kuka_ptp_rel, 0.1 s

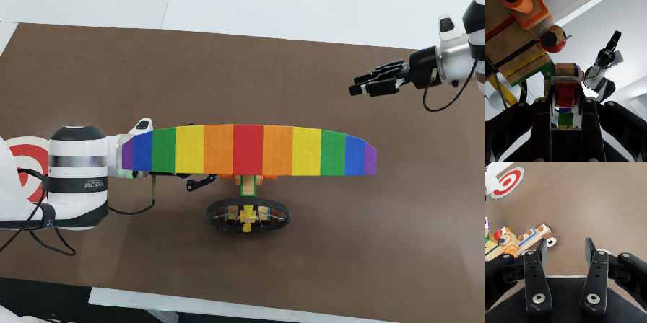R joints 14 2 -10 -120 65 117 -83, 563 -177 219, 8 82 -56, 84 -36 -41, 48. L joints -28 -10 7 -155 -106 103 -3, 373 73 193, 9 -100 -2, 86 7 50, 31. Camera -7 8 859, 49 6 -87, 10 -99 -1

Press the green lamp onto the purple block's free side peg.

R: PTP_REL {A1 -0.15, A2 -0.04, A3 0.14, A4 -0.03, A5 -0.01, A6 0.00, A7 0.03}
R: GRIP(47.9)
L: PTP_REL {A1 0.04, A2 0.46, A3 0.11, A4 0.37, A5 0.20, A6 -0.20, A7 -3.27}
L: GRIP(0.5)
